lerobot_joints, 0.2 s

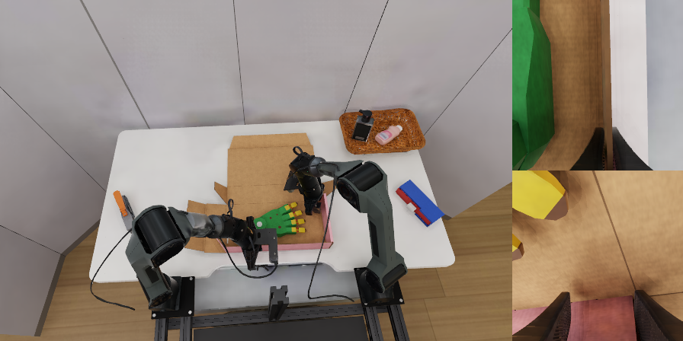R joints 30 123 -71 -14 63 -29, 272 -188 22, -22 -33 -92, 94 -34 -10, 45. L joints -59 104 -38 -36 18 64, 123 27 39, -1 -30 -95, -100 0 1, 2. Camera -147 23 1051, 48 0 -88, -4 -100 -2
{"right_j1.pos": 29.8, "right_j2.pos": 123.4, "right_j3.pos": -70.7, "right_j4.pos": -14.3, "right_j5.pos": 62.9, "right_j6.pos": -29.4, "right_grip.pos": 46, "left_j1.pos": -58.5, "left_j2.pos": 104.1, "left_j3.pos": -37.8, "left_j4.pos": -36.0, "left_j5.pos": 17.6, "left_j6.pos": 64.4, "left_grip.pos": 2}

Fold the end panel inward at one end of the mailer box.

{"right_j1.pos": 32.2, "right_j2.pos": 124.1, "right_j3.pos": -71.1, "right_j4.pos": -12.4, "right_j5.pos": 64.7, "right_j6.pos": -28.6, "right_grip.pos": 45, "left_j1.pos": -58.4, "left_j2.pos": 105.3, "left_j3.pos": -39.7, "left_j4.pos": -36.8, "left_j5.pos": 14.8, "left_j6.pos": 59.9, "left_grip.pos": 0}
